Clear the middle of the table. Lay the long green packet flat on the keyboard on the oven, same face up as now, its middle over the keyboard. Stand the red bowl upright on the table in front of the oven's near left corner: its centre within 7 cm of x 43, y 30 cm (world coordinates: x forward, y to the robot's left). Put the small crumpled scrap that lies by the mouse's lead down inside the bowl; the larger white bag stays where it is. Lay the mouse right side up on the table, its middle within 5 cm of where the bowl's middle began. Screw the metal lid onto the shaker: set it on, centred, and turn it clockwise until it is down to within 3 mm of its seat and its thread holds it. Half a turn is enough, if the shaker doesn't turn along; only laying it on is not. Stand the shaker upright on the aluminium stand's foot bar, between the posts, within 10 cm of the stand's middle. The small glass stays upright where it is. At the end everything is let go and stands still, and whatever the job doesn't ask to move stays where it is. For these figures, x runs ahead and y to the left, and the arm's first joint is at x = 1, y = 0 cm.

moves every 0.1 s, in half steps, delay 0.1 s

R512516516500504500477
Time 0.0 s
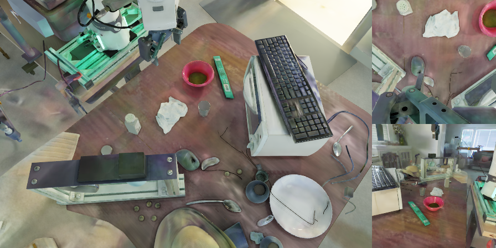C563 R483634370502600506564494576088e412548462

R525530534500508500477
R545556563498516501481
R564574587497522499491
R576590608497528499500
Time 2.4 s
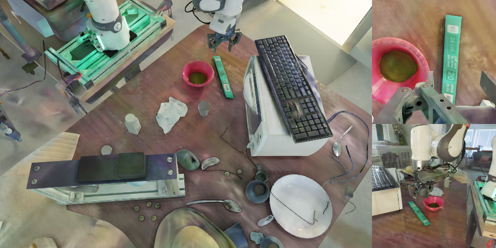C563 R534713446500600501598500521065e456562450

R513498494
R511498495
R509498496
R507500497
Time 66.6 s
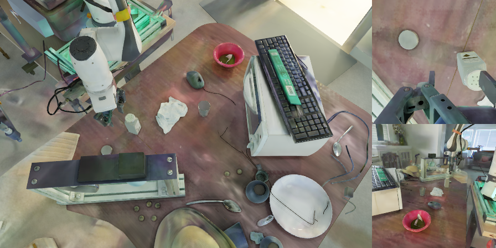C563 R429708358499600495546504589061e426556434

R423578422509478500500
R447594439509484500500
R476592463507488501500
R495582476504492500500
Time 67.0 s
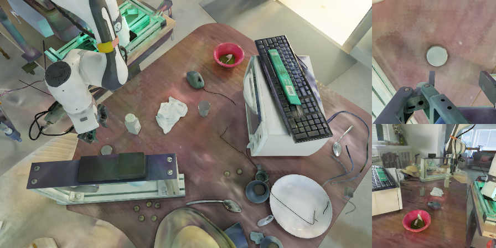C563 R415717348500600499537501593061e426563421

R503554483
R504528485
R503508488
R501496488
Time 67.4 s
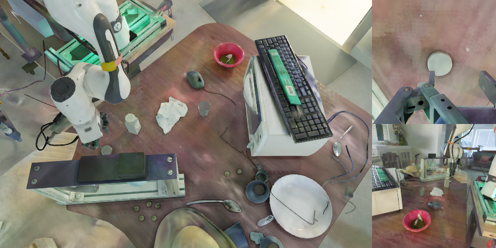C563 R415726346500600501535499594061e428569413

R500494491
R501494493
R499496494
R499496494
R499496494
R500496496
R502496495
R500496496
R500496496
R500496496
R501496497
R501496497
R501496497
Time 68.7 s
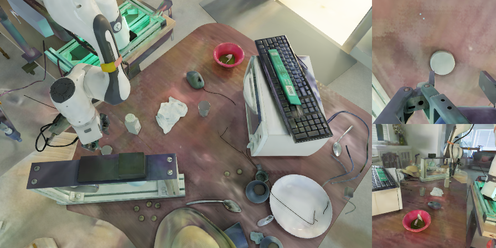C563 R415726345500600501534499594061e428570412

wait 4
R498516492
R498536486
R496552482
R492564479
R494562483
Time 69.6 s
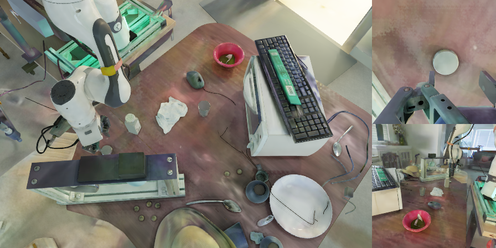C563 R415730344501600500534500594061e427572409

R495554485
R497548488
R497542490
R498538492
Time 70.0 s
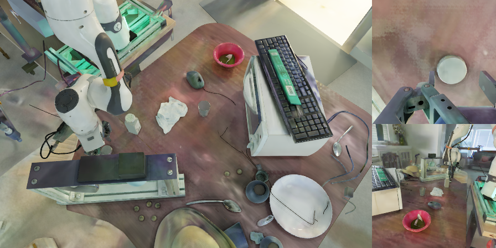C563 R415736342501600500534500594061e427577405

R499536494
R498526496
R498518496
R498512496
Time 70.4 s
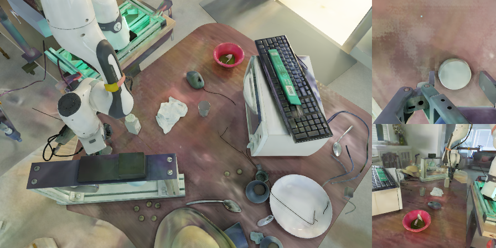C563 R415740342501600500534500594061e427580402

R498508496
R499508498
R499508498
R499508498
R497508499
R497508499
R497508499
R498508501
R500508500
R500506500
R499506498
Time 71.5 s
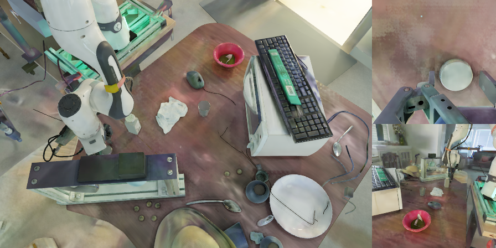C563 R415741342501600500534500594061e427580402

R499504498
R499504498
R497506499
R498506501
R498506501
R500504500
R500504500
R499504498
R499504498
R499504498
R498504501
R498504501
R498504501
R498504501
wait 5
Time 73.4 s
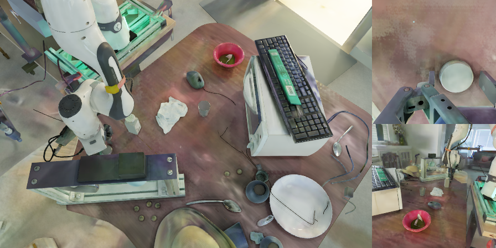C563 R415741342500600500534500594061e427581401

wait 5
R500500500500500500460
R500500500500500500460
R500500500500500500460
R500500500500500500460
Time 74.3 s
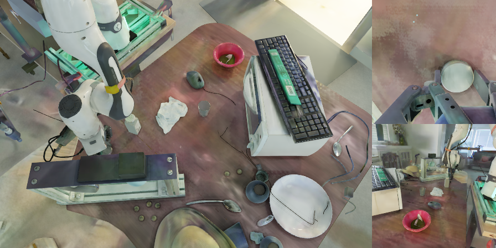C563 R415741342500600500534500594045e427581401

R500500500500500500460
R500500500500500500460
R500500500500500500460
hold
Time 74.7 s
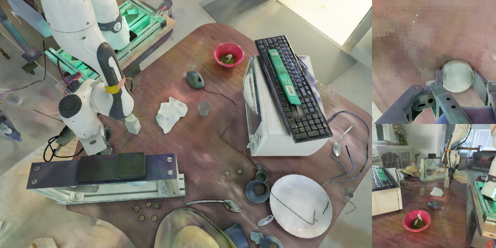C563 R415741342500600500534500594044e427580402

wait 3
R501474502
R500450504
R500426513
R499406525
R501410539
R505420547
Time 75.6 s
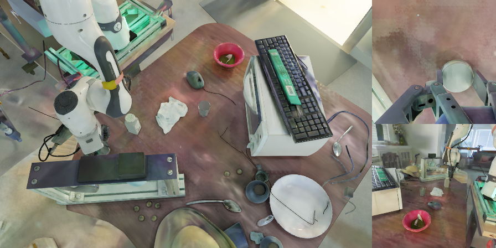C563 R414735340500600498534502594044e427577404

R506444546507502501490
R506464541507502501490
R504478536507502501490
R503484530507502501490
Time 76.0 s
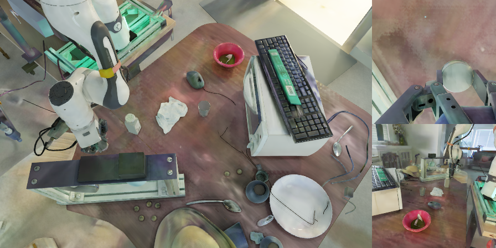C563 R414728342501600498533502594044e426572410

R501484526505504502490
R502484523505504502490
R502484523505502502490
R502484523
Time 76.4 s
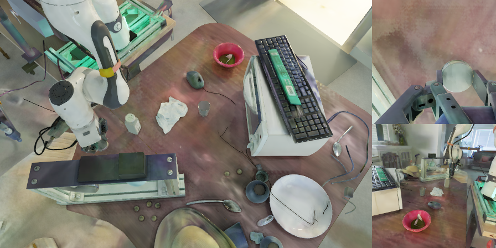C563 R414728342501600498534502594044e426571410

R502484523
R502484523505502502490
R502484523505504502490
R503484521
R504486518
